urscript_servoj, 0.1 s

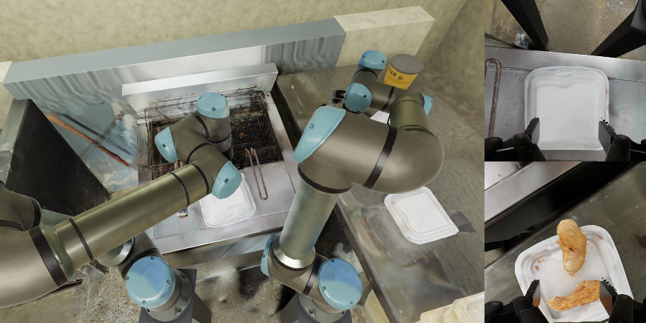R joints 63 -74 97 -113 -91 81, 573 -385 155, 0 0 -100, 96 -29 0, 69. L joints 43 -107 123 -105 -94 -64, 319 70 203, -7 -2 -100, -30 95 0, 69. Camera -150 -7 982, 57 2 -82, 1 -100 -1
servoj([1.1059, -1.2875, 1.6956, -1.9750, -1.5799, 1.4116]) # right
rq_move(55) # right
servoj([0.7481, -1.8741, 2.1423, -1.8259, -1.6393, -1.1225]) # left
rq_move(55) # left

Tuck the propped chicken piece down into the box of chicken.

servoj([1.1088, -1.2882, 1.7091, -2.0021, -1.5748, 1.3931]) # right
rq_move(1) # right
